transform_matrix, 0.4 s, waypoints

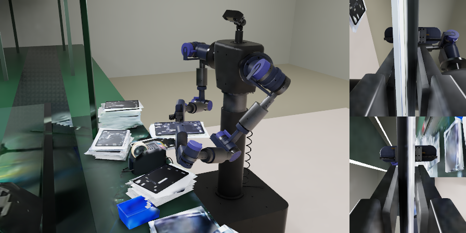R 351 115 284, 44 90 -1, 0 -1 -100, 11. L 398 249 281, -26 -97 -1, 0 -1 100, 10. Camera 936 1677 930, -32 -88 -34, -94 34 0
right matrix: 0.897 -0.005 0.441 0.351 -0.441 -0.005 0.897 0.115 -0.002 -1.000 -0.007 0.284; gripper: 0.011
left matrix: 0.966 -0.005 -0.257 0.398 -0.257 -0.009 -0.966 0.249 0.002 1.000 -0.009 0.281; gripper: 0.010

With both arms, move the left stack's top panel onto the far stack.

right matrix: 0.897 0.000 0.441 0.351 -0.441 -0.009 0.897 0.115 0.004 -1.000 -0.008 0.282; gripper: 0.000
left matrix: 0.966 0.009 -0.258 0.398 -0.258 -0.005 -0.966 0.249 -0.010 1.000 -0.003 0.283; gripper: 0.046
